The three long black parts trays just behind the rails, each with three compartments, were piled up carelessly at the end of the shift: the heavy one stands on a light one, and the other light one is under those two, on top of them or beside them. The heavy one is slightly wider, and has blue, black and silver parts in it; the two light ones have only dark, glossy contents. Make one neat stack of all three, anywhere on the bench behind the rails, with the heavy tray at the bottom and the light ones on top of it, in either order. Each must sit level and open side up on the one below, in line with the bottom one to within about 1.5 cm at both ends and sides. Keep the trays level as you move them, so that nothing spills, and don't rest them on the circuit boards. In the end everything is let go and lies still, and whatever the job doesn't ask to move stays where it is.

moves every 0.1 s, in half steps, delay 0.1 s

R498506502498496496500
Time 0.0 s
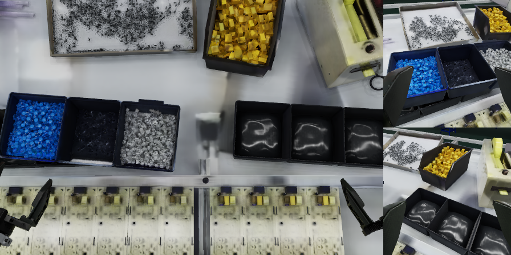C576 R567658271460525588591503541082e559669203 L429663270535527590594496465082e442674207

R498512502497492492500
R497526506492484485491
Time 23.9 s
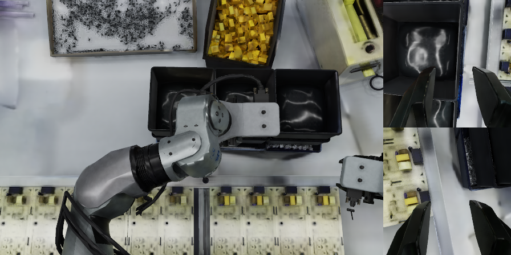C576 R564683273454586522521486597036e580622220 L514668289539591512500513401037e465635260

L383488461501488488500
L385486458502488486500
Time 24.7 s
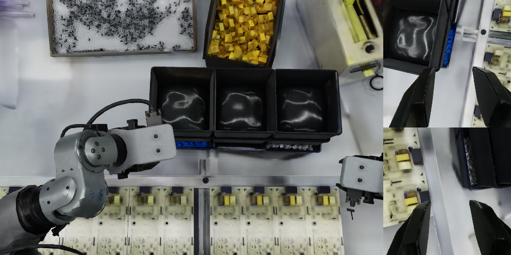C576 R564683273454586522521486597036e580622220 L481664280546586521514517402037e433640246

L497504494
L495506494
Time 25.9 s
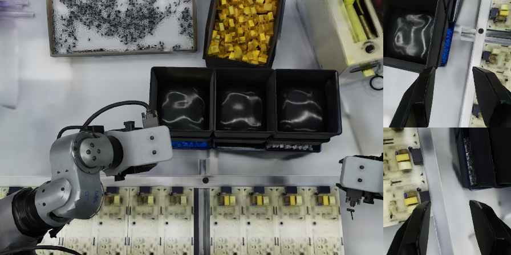C576 R564683273454586522521486597036e580622220 L481664279547586520514515402037e433640245

hold
hold
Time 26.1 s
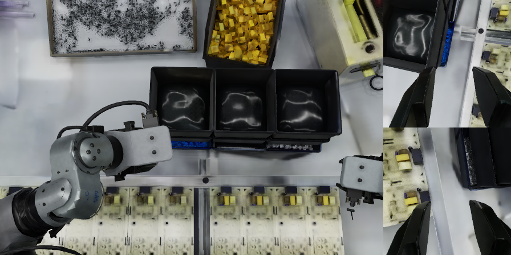C576 R564683273454586522521486597036e580622220 L481664279547586520514515402037e433640245

hold
hold
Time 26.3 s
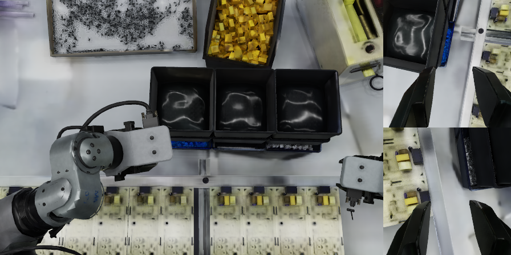C576 R564683273454586522521486597036e580622220 L481664279547586520514515402037e433640245

hold
hold
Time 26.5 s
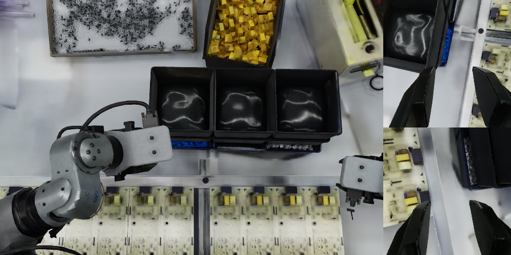C576 R564683273454586522521486597036e580622220 L481664279547586520514515402037e433640245

hold
hold
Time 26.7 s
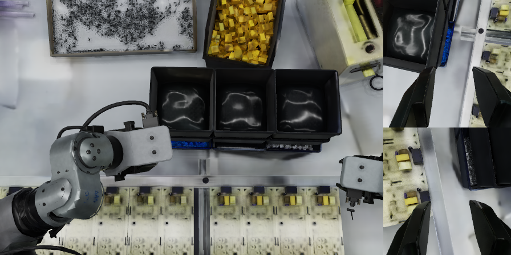C576 R564683273454586522521486597036e580622220 L481664279547586520514515402037e433640245

done
